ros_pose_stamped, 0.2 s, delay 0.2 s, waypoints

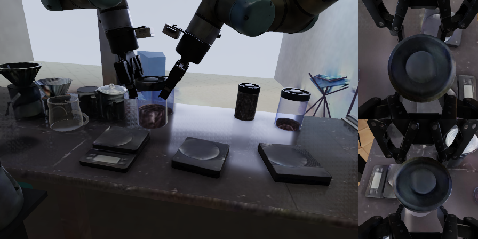R 371 121 155, 0 47 -88, 100 0 0, 60. L 371 208 149, 0 -25 -97, -100 0 0, 61. Camera -235 3 334, 91 12 -39, 14 -99 5
right_pose: {position: {x: 0.3714, y: 0.1207, z: 0.1551}, orientation: {x: -0.685, y: -0.686, z: -0.172, w: 0.171}}
right_gripper: {position: 0.0597}
left_pose: {position: {x: 0.3712, y: 0.2076, z: 0.1494}, orientation: {x: 0.702, y: -0.700, z: 0.091, w: 0.090}}
left_gripper: {position: 0.0611}

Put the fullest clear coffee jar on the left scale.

right_pose: {position: {x: 0.3336, y: 0.1658, z: 0.1567}, orientation: {x: -0.684, y: -0.687, z: -0.174, w: 0.174}}
right_gripper: {position: 0.0596}
left_pose: {position: {x: 0.3351, y: 0.2492, z: 0.1503}, orientation: {x: 0.703, y: -0.699, z: 0.092, w: 0.093}}
left_gripper: {position: 0.0602}
